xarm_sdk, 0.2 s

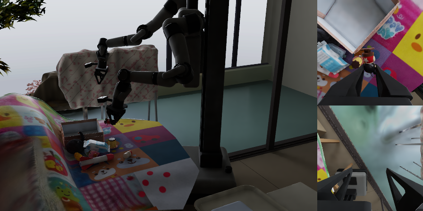R 596 -294 154, 15 0 -99, 0 -100 0, 89. L 418 288 110, 22 -10 -97, -42 -91 0, 29. Base. Camera 124 1990 822, 4 -94 -34, -100 -4 0
right.set_servo_cartesian([596.1, -294.2, 154.5, 180.0, -8.6, -0.2])
right.set_gripper_position(844)
left.set_servo_cartesian([418.4, 288.4, 109.6, -179.9, -14.2, -25.0])
left.set_gripper_position(271)
base.move(0.0, 0.0, 0.0)

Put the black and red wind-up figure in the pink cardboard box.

right.set_servo_cartesian([596.1, -294.2, 154.5, 180.0, -8.7, -0.2])
left.set_servo_cartesian([437.3, 274.7, 99.9, -180.4, -13.4, -20.4])
left.set_gripper_position(152)
base.move(-0.1, 0.0, 0.0)
